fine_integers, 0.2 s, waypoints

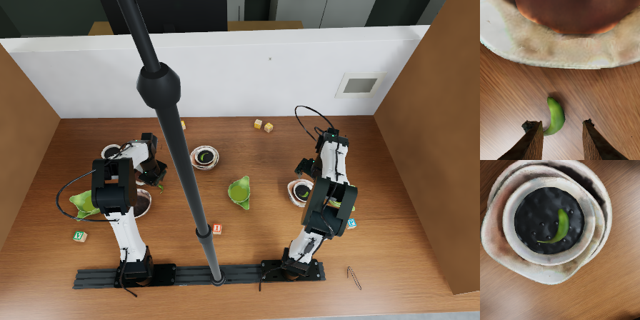R 281 -352 144, 0 0 -100, -63 -77 0, 100. L 365 257 33, 2 0 -100, 87 -49 2, 27. Camera -175 -49 995, 55 -4 -83, -4 -100 2
28133,-35222,14378,-29554,10546,-27,9989,36496,25662,3267,27037,15764,253,2706

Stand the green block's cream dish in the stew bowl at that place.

28140,-35224,14381,-29555,10546,-29,10046,36538,27028,8018,26365,14884,1284,2780
